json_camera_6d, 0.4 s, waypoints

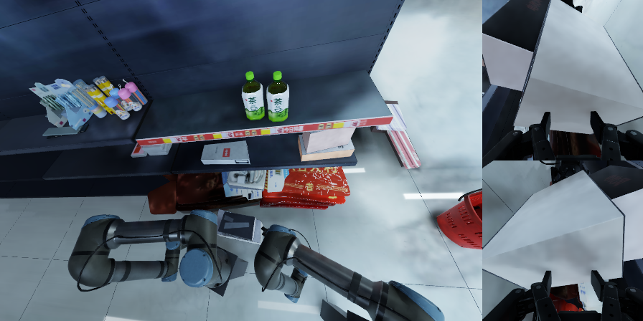R 140 450 1089, -67 -36 65, -15 -79 -59, 61. L -163 445 1161, 89 -30 33, 8 84 54, 60. Camera 1493, -19 -51 -84
{"right": {"position": [0.140, 0.450, 1.089], "rotation": [-0.724, 0.499, -0.476, -0.153, -0.789, -0.594], "gripper": 0.061}, "left": {"position": [-0.163, 0.445, 1.161], "rotation": [0.440, 0.459, -0.772, 0.082, 0.835, 0.543], "gripper": 0.060}}

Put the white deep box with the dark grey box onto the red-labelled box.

{"right": {"position": [0.124, 0.441, 1.074], "rotation": [-0.729, 0.493, -0.475, -0.145, -0.789, -0.597], "gripper": 0.060}, "left": {"position": [-0.165, 0.430, 1.147], "rotation": [0.413, 0.461, -0.785, 0.085, 0.839, 0.537], "gripper": 0.060}}
